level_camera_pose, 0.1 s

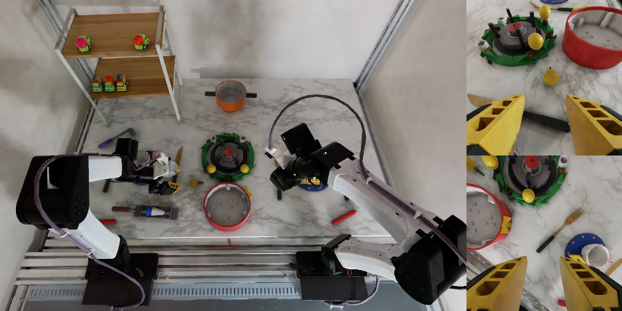R 157 708 346, -20 93 31, 73 -7 68, 42. L -179 804 376, 81 56 15, 16 4 -99, 53. Camera 850, 1 86 50, 100 -1 0
R539677337480593531573493568042 L455701344581556515516504401053

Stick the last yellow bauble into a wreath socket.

R560671332492589544595494529043 L456701343583554513515500401052
